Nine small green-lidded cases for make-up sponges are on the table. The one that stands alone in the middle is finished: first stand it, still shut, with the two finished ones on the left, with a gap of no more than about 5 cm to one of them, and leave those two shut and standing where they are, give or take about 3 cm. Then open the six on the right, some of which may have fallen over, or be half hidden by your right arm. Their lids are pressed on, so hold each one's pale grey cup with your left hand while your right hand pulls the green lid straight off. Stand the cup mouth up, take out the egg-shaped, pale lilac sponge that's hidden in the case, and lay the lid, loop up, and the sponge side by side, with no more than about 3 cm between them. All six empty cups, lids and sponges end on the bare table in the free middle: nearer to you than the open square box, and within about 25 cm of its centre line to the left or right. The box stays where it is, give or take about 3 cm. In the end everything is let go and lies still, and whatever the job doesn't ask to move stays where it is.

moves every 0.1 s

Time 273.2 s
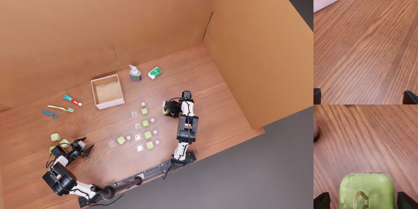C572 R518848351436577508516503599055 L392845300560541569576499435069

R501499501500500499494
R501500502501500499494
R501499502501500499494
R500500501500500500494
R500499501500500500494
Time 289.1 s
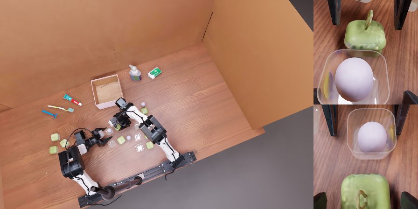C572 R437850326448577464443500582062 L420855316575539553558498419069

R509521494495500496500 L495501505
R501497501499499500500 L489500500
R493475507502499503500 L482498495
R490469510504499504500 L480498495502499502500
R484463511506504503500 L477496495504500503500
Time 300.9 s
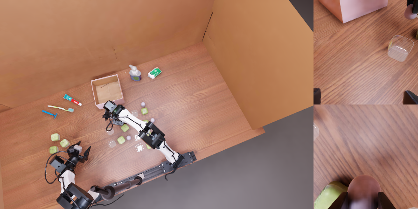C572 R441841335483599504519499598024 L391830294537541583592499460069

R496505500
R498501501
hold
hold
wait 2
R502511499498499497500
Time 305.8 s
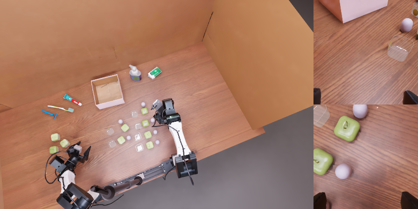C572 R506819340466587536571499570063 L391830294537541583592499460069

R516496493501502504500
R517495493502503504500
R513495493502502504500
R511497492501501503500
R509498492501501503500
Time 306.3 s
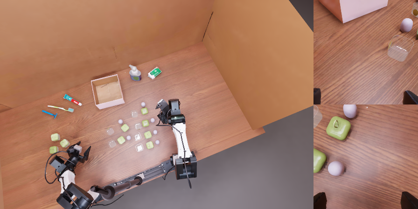C572 R512817341464585539574501567063 L391830294537541583592499460070

R509498492
R509498492501501503500
R509498492501502503500
R508498492501502502500
R505499492
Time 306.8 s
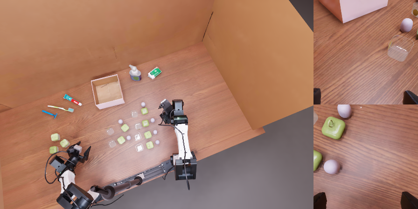C572 R515816341464584541576501565063 L391830294537541583592499460070

R503500492
R502500491
R502501492
R502500492
R502500492
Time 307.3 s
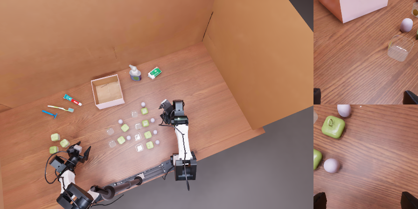C572 R516816340464584541576502565063 L391830294537541583592499460070

R501500494
R500501496
R500501498
hold
hold
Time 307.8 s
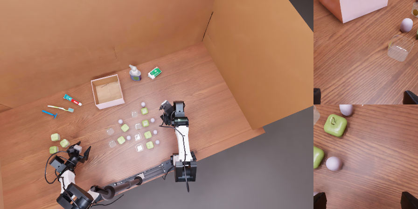C572 R516816339463583541576502565063 L391830294537541583592499460070

hold
hold
hold
hold
hold
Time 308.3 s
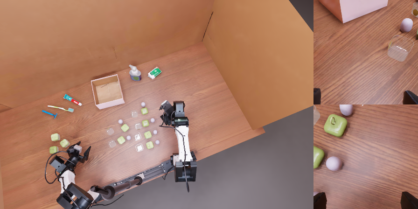C572 R516816339463583541576502565063 L391830294537541583592499460070

hold
hold
hold
hold
hold
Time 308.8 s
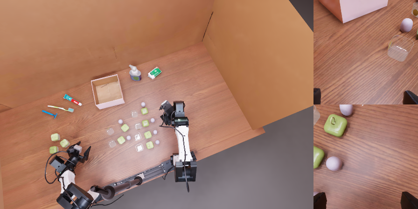C572 R516816339463583541576502565063 L391830294537541583592499460070

done
